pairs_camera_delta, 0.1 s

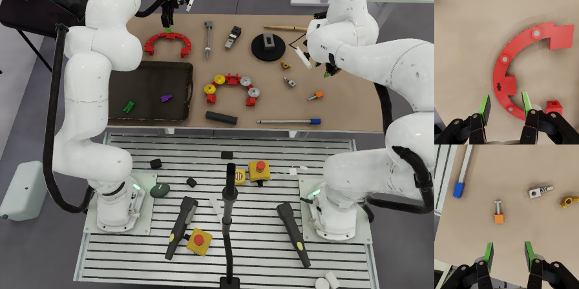R 387 -276 1128, 10 37 93, -46 -81 37, 53. L -207 -515 1344, 0 55 83, -10 83 -55, 53. Camera 1073, -1 -41 -91

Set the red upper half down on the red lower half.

R: position x=+0 y=+0 z=+0 rotation rx=+0.0 ry=-0.1 rz=+0.0 | L: position x=+0 y=+6 z=+10 grip=+1
